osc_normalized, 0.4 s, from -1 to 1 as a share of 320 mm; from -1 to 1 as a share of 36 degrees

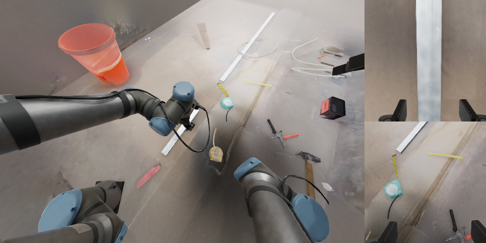R 372 -454 446, 50 -4 -87, -4 -100 3, 87. L 366 6 67, 0 0 -100, -56 -83 0, 66. Camera 122 1 650, 43 1 -90, 1 -100 -1

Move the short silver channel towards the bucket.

[0.000, 0.000, 0.000, 0.000, 0.000, 0.000, -1.00, 0.003, 0.005, -0.034, 0.000, 0.000, 0.000, -0.50]
